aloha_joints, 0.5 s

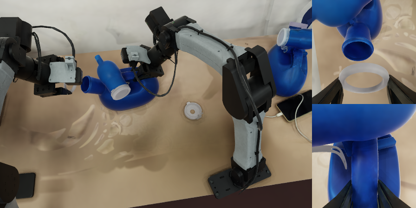R joints 13 118 95 -52 -40 -68, 413 -106 118, 6 67 -74, 100 -7 2, 31. L joints -18 123 123 -76 23 90, 417 99 184, 9 -45 -89, -92 31 -25, 56. Camera 3 1 803, 38 -17 -91, -36 -93 3
[-0.322, 2.142, 2.148, -1.332, 0.407, 1.570, 0.57, 0.220, 2.060, 1.665, -0.904, -0.691, -1.188, 0.31]

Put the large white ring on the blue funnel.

[-0.313, 2.192, 2.169, -1.306, 0.454, 1.599, 0.15, 0.218, 2.063, 1.660, -0.896, -0.684, -1.172, 0.00]
